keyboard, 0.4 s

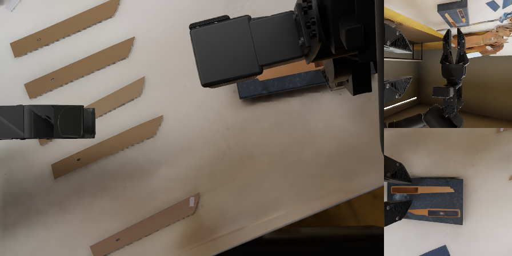R 90 655 96, 0 100 -1, -21 1 98, 28. L -132 544 19, 100 0 2, 0 -100 0, 40. Camera 708, -7 100 3, 100 7 0

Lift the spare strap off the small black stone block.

R> a21 w16 L> x1
